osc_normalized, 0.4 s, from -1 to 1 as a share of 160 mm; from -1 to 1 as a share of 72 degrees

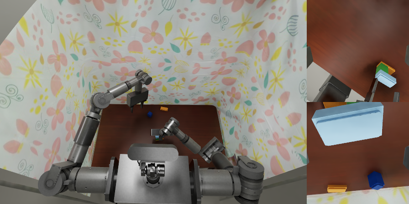R 408 -26 105, 37 12 -92, -6 99 11, 80. L 532 140 243, -28 12 -95, 62 -74 -27, 80. Camera -129 -15 1358, 54 3 -84, 2 -100 -2

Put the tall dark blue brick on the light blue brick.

[0.294, 0.050, 0.080, 0.289, 0.190, -0.374, -0.87, 0.000, 0.000, 0.000, 0.000, 0.000, 0.000, -1.00]
